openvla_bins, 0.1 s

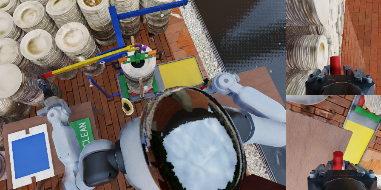R 384 -52 977, 12 -1 99, -58 -81 6, 24. L -592 -113 915, -54 -75 37, -17 -34 -93, 34. Camera 1474, 0 -23 -97

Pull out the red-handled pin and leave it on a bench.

132 132 129 126 130 129 0 128 128 128 128 128 128 82
